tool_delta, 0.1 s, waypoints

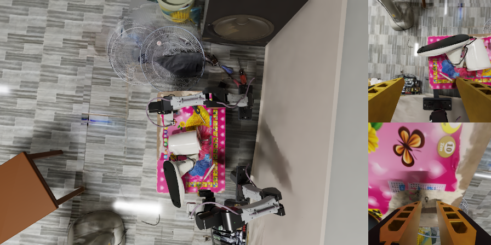R -92 1506 142, -3 100 0, -100 -3 -9, 25. L 71 1219 -337, -45 90 0, 3 1 100, 94. Camera 1529, 0 100 4, 100 0 0

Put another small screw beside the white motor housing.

R504491514503500501501 L500500500500502500499
